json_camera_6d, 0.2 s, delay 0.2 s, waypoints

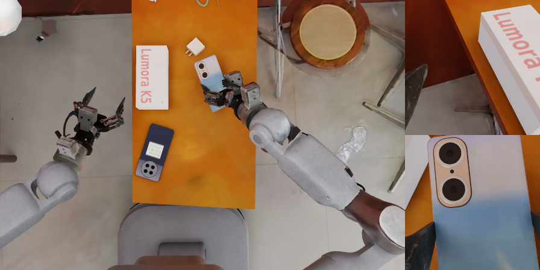R 32 -162 1189, -45 -49 75, 87 -43 24, 73. L -265 -119 1131, 31 -81 50, 94 33 -6, 88. Camera 1254, 0 -6 -100
{"right": {"position": [0.032, -0.162, 1.189], "rotation": [-0.201, -0.760, -0.618, 0.870, -0.428, 0.244], "gripper": 0.073}, "left": {"position": [-0.265, -0.119, 1.131], "rotation": [0.119, -0.492, -0.862, 0.942, 0.330, -0.059], "gripper": 0.088}}

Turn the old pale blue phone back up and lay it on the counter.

{"right": {"position": [0.033, -0.167, 1.200], "rotation": [-0.165, -0.819, -0.549, 0.924, -0.323, 0.204], "gripper": 0.032}, "left": {"position": [-0.265, -0.116, 1.127], "rotation": [0.104, -0.536, -0.838, 0.978, 0.207, -0.011], "gripper": 0.088}}
